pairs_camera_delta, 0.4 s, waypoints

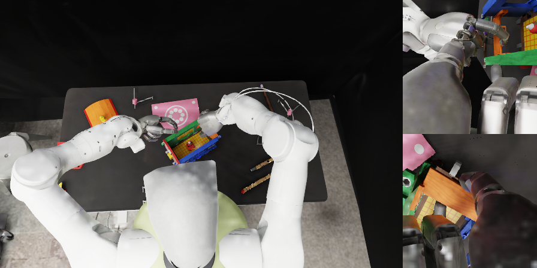R 33 -26 1190, -10 -2 99, 93 -36 9, 32, tips -42 -72 200, -39 -112 199, -20 -74 103, 1 -77 96, 20 -84 87. L -104 -15 1097, 91 35 23, -10 -35 93, 34, tips -47 71 200, -44 114 200, -20 74 102, 0 76 96, 18 82 86. Camera 1217, 1 -33 -94

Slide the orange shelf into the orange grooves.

R: position x=-5 y=+3 z=-1 rotation rx=+0.0 ry=-0.1 rz=+0.0 grip=-32 thumb thumb_x=+0 thumb_y=+0 thumb_z=+0 middle middle_x=+0 middle_y=+0 middle_z=+0 | L: position x=+0 y=+0 z=+0 rotation rx=-0.1 ry=+0.0 rz=+0.0 grip=+2 thumb thumb_x=+0 thumb_y=+0 thumb_z=+0 index index_x=+0 index_y=-1 index_z=+0 middle middle_x=+0 middle_y=+0 middle_z=+0
